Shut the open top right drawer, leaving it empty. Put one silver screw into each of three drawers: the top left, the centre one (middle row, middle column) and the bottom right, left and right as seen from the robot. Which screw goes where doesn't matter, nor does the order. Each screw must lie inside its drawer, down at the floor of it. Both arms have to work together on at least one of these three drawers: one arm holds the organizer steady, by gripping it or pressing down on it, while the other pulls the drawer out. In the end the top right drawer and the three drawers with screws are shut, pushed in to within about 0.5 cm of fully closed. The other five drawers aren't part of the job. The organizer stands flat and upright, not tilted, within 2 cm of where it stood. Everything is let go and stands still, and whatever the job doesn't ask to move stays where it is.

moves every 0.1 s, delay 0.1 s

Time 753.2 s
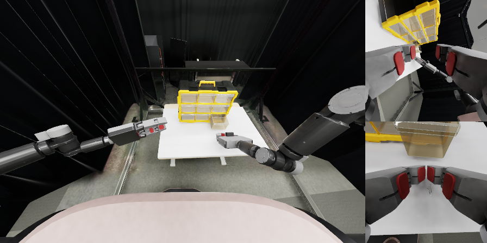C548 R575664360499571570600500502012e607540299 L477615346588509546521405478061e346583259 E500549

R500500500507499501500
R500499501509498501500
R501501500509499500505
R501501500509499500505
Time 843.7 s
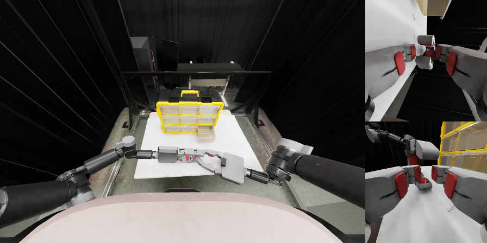C548 R530657315407503535536501593031e596600278 L535656314599515503515401501062e399611272 E500548

R507500497500500500508
R507500497
R507500498500500500507
R506500498500500500509
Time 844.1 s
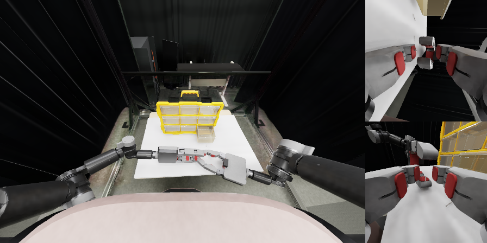C548 R533657313407503535535501593044e598601278 L535656314599515503515401501062e399611272 E500548

R506500498
R505500498
R505500498500500500510
R505500498500500500508
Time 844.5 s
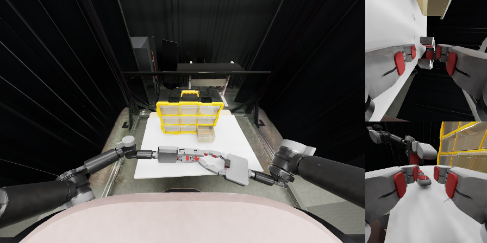C548 R535657313407503535536501593048e599601278 L535656314599515503515401501062e399611272 E500548

R504500499
R503500499
R503500499
R503500499
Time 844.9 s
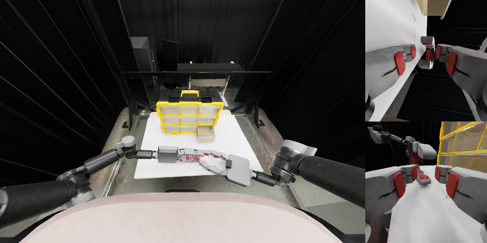C548 R537657312407504535536501593053e600601277 L535656314599515503515401501062e399611272 E500548

R502500499
R502500499500500500508
R502500499500500500507
R502500499
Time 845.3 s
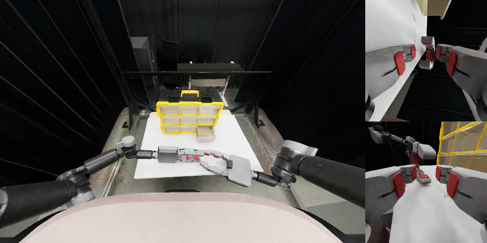C548 R538657311407504535536501593061e601602277 L535656314599515503515401501062e399611272 E500548

R502500500
R502500500
R502500499
R503500499
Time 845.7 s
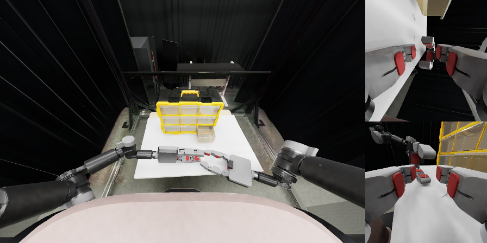C548 R538657311407504535535501594060e602602277 L535656314599515503515401501062e399611272 E500548

R503500499
R502500499
R502500499
hold
